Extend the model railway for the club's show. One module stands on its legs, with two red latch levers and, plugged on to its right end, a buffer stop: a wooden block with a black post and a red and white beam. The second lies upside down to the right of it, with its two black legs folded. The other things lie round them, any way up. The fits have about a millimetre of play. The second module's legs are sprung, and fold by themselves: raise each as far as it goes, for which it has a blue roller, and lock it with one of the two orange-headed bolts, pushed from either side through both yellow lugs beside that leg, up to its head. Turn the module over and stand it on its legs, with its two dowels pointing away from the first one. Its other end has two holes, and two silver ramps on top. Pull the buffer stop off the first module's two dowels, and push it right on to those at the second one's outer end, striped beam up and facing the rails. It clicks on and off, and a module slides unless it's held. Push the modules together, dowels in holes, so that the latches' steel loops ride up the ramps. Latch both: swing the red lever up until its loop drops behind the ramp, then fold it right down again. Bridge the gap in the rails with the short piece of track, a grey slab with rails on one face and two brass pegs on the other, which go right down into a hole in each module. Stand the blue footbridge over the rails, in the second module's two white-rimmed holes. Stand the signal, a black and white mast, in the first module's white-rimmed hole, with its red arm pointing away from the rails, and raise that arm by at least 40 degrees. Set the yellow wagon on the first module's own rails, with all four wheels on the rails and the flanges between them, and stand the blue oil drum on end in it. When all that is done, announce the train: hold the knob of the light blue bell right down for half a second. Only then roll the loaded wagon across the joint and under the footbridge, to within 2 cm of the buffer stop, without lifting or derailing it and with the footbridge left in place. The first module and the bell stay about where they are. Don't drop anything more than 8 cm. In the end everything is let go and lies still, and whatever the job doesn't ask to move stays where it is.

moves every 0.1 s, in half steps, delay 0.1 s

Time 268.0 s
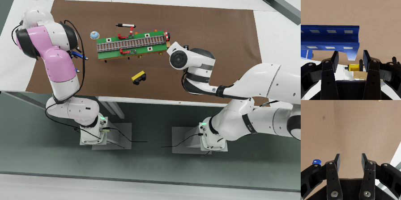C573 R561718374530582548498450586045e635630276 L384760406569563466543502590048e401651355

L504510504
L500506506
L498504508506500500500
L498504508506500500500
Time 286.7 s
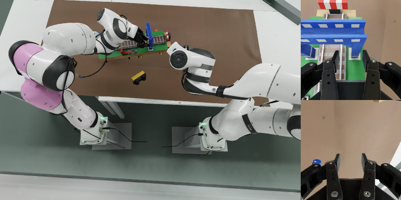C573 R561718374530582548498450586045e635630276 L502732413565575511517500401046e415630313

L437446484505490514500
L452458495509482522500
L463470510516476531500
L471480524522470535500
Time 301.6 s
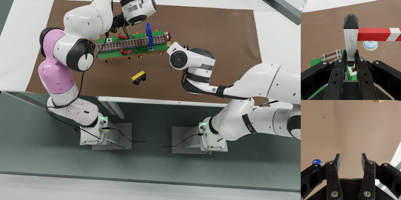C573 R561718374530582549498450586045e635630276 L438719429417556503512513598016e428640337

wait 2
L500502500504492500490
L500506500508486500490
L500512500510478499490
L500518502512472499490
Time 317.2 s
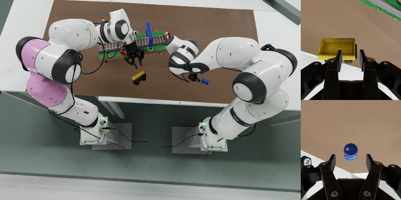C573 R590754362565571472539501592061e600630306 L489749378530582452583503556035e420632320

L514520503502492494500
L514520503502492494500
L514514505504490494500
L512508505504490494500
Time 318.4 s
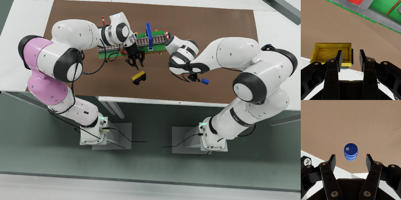C573 R590754362565571472539501592061e600630306 L490753379534582454581500559035e420632321

L500494498
L500492498
L500494498
L500496498
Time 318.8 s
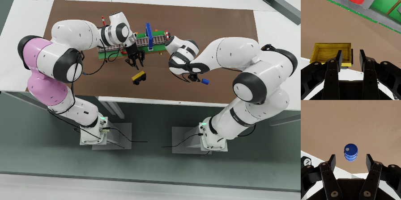C573 R590754362565571472539501592061e600630306 L490753379534582454581500559035e420632321

hold
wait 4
L502506496
L506512492
L509520487
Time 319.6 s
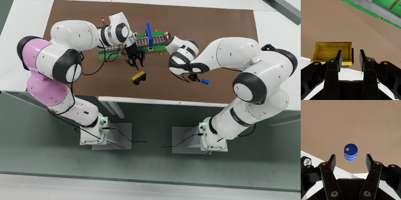C573 R590754362565571472539501592061e600630306 L490752378534582454581500559035e420632320

L511524487
L513528485
L513532485
L512526491
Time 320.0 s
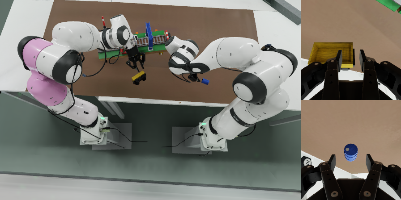C573 R590754362565571472539501592061e600630306 L492755376534582454580500559035e420632320

L512526493
L512524495
L514526497
L512522499
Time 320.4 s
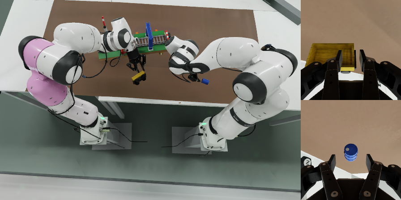C573 R590754362565571472539501592061e600630306 L492757374534583455580500560035e421632320

L512524497
L512524497
L514524495
L512520499
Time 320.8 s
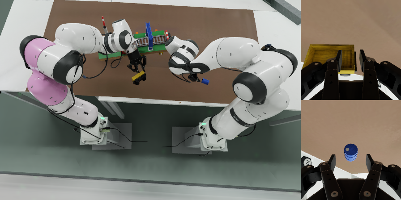C573 R590754362565571472539501592061e600630306 L493759373534583455580500560035e421632320

L510516501
L508514504
L506512506
L506512506
L506512506
L506510506
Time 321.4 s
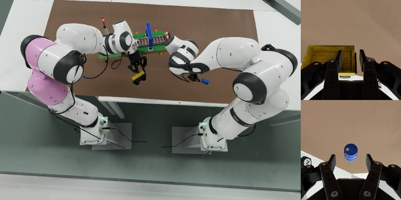C573 R590754362565571472539501592061e600630306 L494760372534583455580500560035e422632321

L506508506
L506502506
L506498506
L506496506
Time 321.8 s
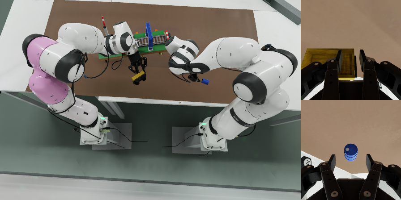C573 R590754362565571472539501592061e600630306 L494762372534582454580500559035e422633322

L504496504
hold
hold
hold
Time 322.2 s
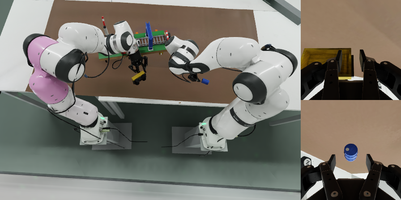C573 R590754362565571472539501592061e600630306 L495762373534582454581499559035e423633323

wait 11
L498498500500500500465
L498498500500500500465
L498498500500500500466
L498498500500500500482
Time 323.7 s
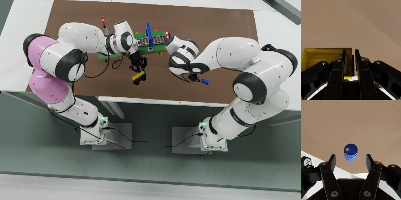C573 R590754362565571472539501592061e600630306 L495762372534582454581500559012e423633323

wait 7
L500486500
L500474500
L500462500
L498454500
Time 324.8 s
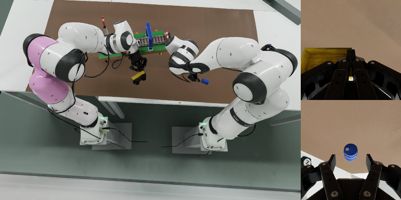C573 R590754362565571472539500592061e600630306 L495760372534582453581500559004e422633323

L496462500
L494474500
L492486498
L492494498
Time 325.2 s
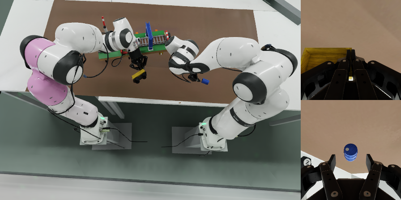C573 R590754362565571472539500592061e600630306 L496756373535581454581499559004e421632320

L492496498
L492498498
L492500498
L494500498
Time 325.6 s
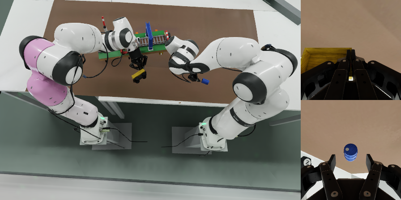C573 R590754362565571472539500592061e600630306 L495755373535582454581499559004e421632320

L494502498
L496502496
L498502496
hold
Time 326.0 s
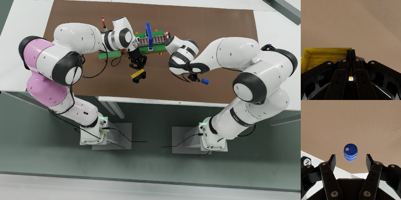C573 R590754362565571472539500592061e600630306 L495755373534582454581500559004e421632319

hold
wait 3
L502478502
L500456502
L496420506507502510496
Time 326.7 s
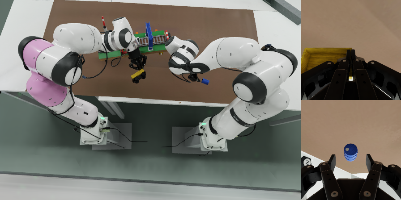C573 R590754362565571472539500592061e600630306 L495754372534582454581500559004e420631318

L491392513511502519496
L489390523520504529496
L490398527524504535496
L490422529526506539496
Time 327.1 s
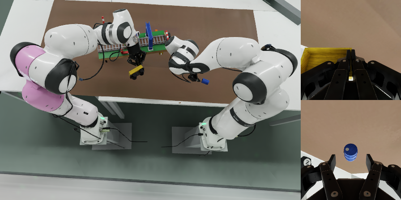C573 R590754362565571472539500592061e600630306 L491741374524588459581505558004e418629310

L492440531526506539496
L492454533526506539496
L494462534526506539496
L492466535528508538496
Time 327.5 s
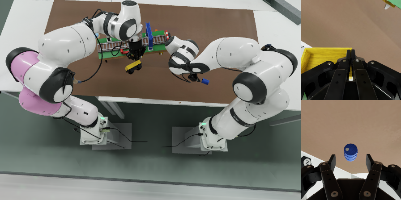C573 R590754362565571472539500592061e600630306 L487732378502597474581514557004e417629304

L492466537528508538496
L492466537528510536496
L492468537528510536496
L490470539530510534496
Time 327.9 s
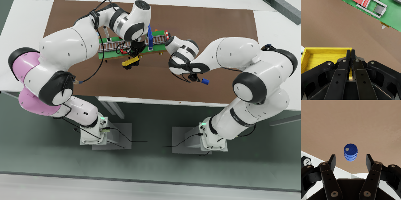C573 R590754362565571472539500592061e600630306 L483727383480598491579521557004e418629303

L490474541530512534496
L488476543530512534496
L489478545532514532496
L489482547532516530496
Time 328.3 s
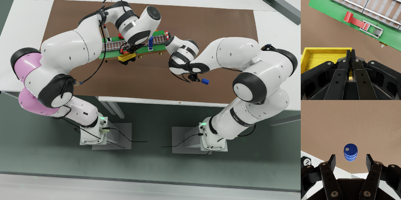C573 R590754362565571472539500592061e600630306 L477722389462592510577526558004e419629302

L487484549534518530496
L481490549534520526496
L477496549535522524496
L473500552535528518496
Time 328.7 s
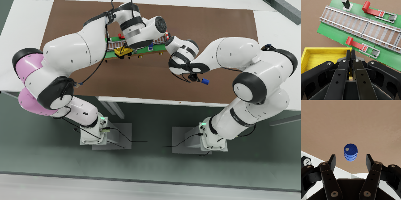C573 R590754362565571472539500592061e600630306 L473717398449580531577527557004e419629301

L471500554537532514496
L467498552536536506496
L461496552536540500496
L457498553532542492496
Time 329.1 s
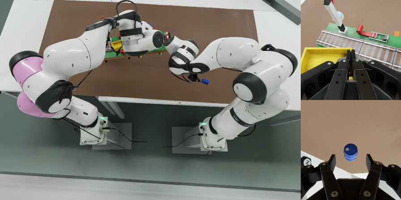C573 R590754362565571472539500592061e600630306 L468717407449568553583522551004e418629297

L455500549529544488496
L456506545523546483496
L460512540521546479496
L475510521511534485496
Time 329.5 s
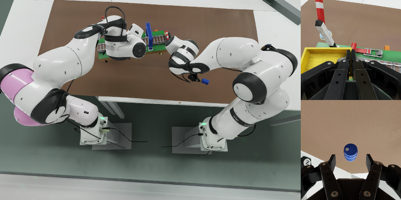C573 R590754362565571472539500592061e600630306 L461717417466559573593510534004e413629288

L485520513507526486496
L499522510505522488496
L505526514505522488496
L505528510502516492496
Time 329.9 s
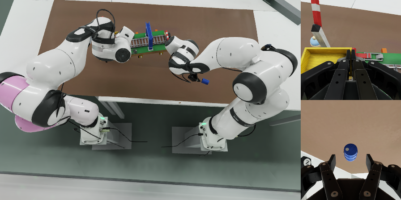C573 R590754362565571472539500592061e600630306 L457719420480556580597502522004e411629284

L506528508498510494496
L512526505496508496496
L516526507496506496496
L516528507496506496496
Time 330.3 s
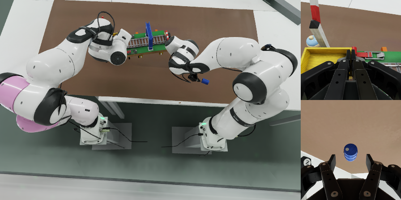C573 R590754362565571472539500592061e600630306 L456722420484556582598500519004e412629284

L517530509496504498496
L517528509496504498496
L517522509496504498496
L517516509
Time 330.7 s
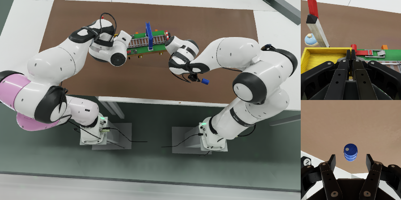C573 R590754362565571472539500592061e600630306 L456725420485556581598500519004e412629286

L517510509
L517508509
L517506509
L517506509
L517506509
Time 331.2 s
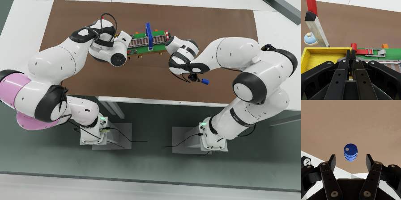C573 R590754362565571472539500592061e600630306 L456726420485556581598500518004e412629287

L515504509
L511502509
L506500508
L502500504
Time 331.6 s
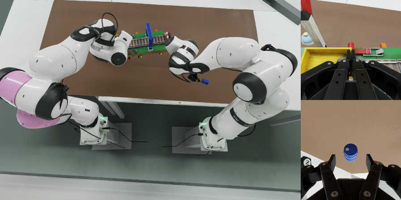C573 R590754362565571472539500592061e600630306 L458727420486557581599499517004e413629289

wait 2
L498498498
L498498498
L498496498
L498496498
L498496498
L498498498
L498498498
L498498498
L498498498
L498498498
L498498498
L498498498
L498502496
L498506496
L498510496
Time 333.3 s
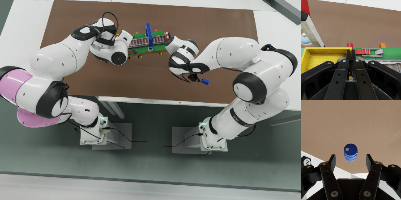C573 R590754362565571472539500592061e600630306 L458727421487557581599499517004e413629290

L498516496
L498516496
L498516496
L500514496
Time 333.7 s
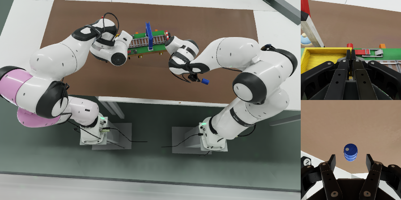C573 R590754362565571472539500592061e600630306 L458727421487557581599499517004e413629290

L500514496
L500512496
L502510498
L502506500
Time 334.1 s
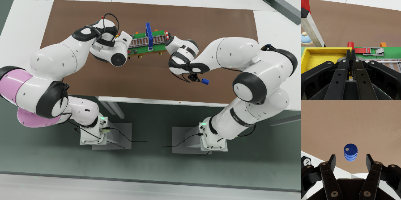C573 R590754362565571472539500592061e600630306 L457728420487557581599499517004e413629290

L502504502
hold
hold
L500498504
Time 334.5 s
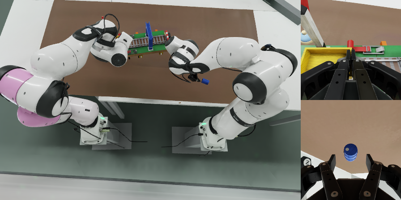C573 R590754362565571472539500592061e600630306 L458729420487558581599499517004e413628290

L500496504
L500496504
L500496504
L500496504
L500496504
L500498504
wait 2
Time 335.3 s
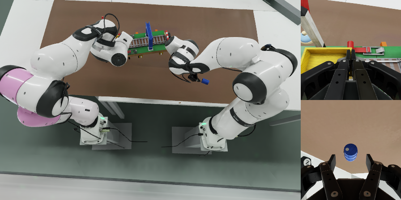C573 R590754362565571472539500592061e600630306 L458728421487557581599499517004e413628290

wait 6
L500500498
L500504498
L500506498
L500508498
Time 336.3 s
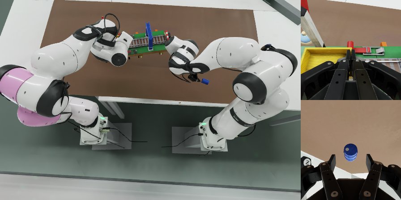C573 R590754362565571472539500592061e600630306 L458729421487557581599499517004e413628291

L500510496
L500510498
L500510498
L498510498
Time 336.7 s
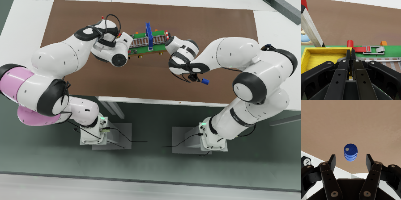C573 R590754362565571472539500592061e600630306 L458730421487557581599499517004e413628291

L498508498
L498506498
L498504498
L498506498
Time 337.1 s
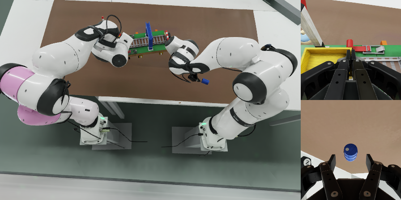C573 R590754362565571472539500592061e600630306 L458731421487557581599499517004e414628292

L498506498
L498504498
L498504498
L498504498
L498504498
L498504498
L498504498
L498504498
L498504498
L498504498
L498504498
L498504498
L500504498
L500504498
L500504498
L500504498
L500504498
L500504498
L500504498
hold
L500500500
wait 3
R504504498 L500500500500500500532
R508510498 L500500500500500500532
R516518493 L502486496500500500532
R523526489 L502466492500500500519
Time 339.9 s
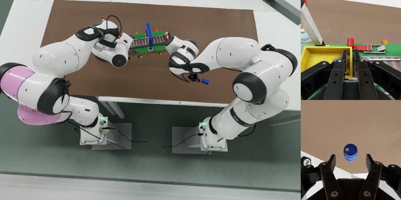C573 R590754362565571472539500592061e600630306 L458732420486558581599499517023e414628292

R529528486 L503448490502500500506
R531528486 L505436486
R529524488 L505430484
R528518492 L505434484506504502500
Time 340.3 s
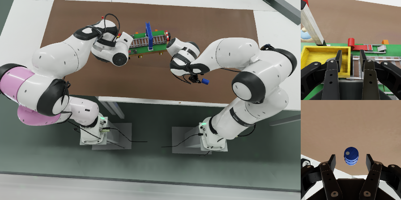C573 R592757361564571471539501592061e600630307 L458730420485559580598499519036e413628291

R526516493 L503442482504504502500
R524514495 L501450480
R524514493 L501454480
R524514493 L501454480
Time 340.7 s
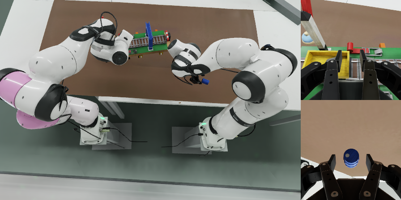C573 R594759360564571471539501592061e600630307 L458725420485558580598499518036e412629287

R524516493 L501452480
R522512495 L501458480
R518510497 L499462482
R516506497 L499468482
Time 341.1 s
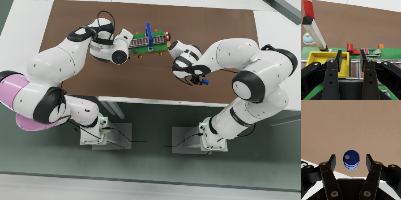C573 R596761359564571471539501592061e600630307 L458723419486558580598499518036e411629285

R514506497 L499470484
R514504497 L499472484
R514504497 L499472486
R512504497 L499472488
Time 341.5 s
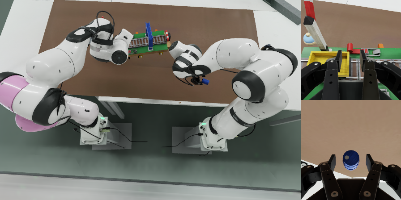C573 R596761359564571472539501592061e600630307 L459722418486558580598499518036e411629284

R508502498 L497478490
L498488494
L498498496
R498496500 L500504500
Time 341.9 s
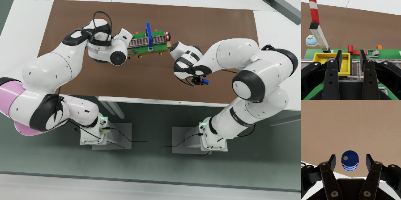C573 R598762359565571472539501592061e601630307 L458718417486557581599499517036e409630280

R498496500 L502506504
R498496500 L504506506
R498496500 L504504506
R498496498 L504504506
R498496498 L504504506
L504504506
L504504506
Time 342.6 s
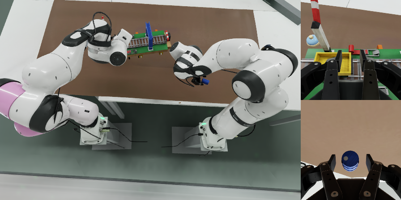C573 R597762359565571472539500592061e601630307 L458718416486557581599500517036e409630279

L504504506
L504502506
L504500506
L504498506
